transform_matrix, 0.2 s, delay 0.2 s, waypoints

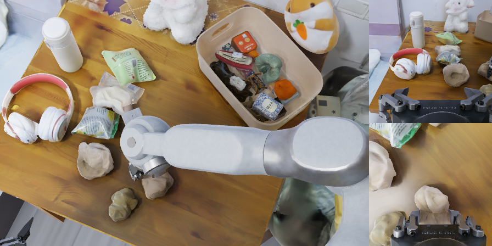R 437 78 29, 6 3 -100, 45 -89 0, 52. L 302 347 188, 79 -20 -58, -24 -97 0, 102. Camera 148 -17 1156, 35 2 -94, 5 -100 0
right matrix: 0.891 0.449 0.064 0.437 0.448 -0.894 0.027 0.078 0.070 0.004 -0.998 0.029; gripper: 0.052
left matrix: 0.559 -0.239 0.794 0.302 -0.137 -0.971 -0.195 0.347 0.818 0.000 -0.576 0.188; gripper: 0.102

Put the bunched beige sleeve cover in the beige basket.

right matrix: 0.890 0.451 0.062 0.437 0.450 -0.892 0.028 0.078 0.068 0.003 -0.998 0.031; gripper: 0.012
